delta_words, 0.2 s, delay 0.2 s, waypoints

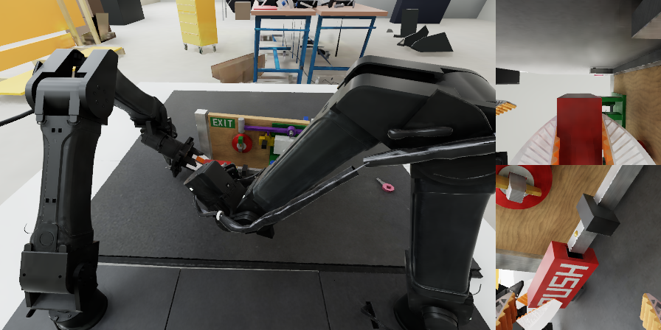R -43 397 409, -7 40 91, 42 84 -34, 68. L -121 426 496, 87 47 -18, 19 3 98, 20. Camera 487, 0 65 76, 100 0 0

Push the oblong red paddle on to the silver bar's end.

R up 1 tipleft 1 open 1 L right 1 up 2 tipaway 1 close 15
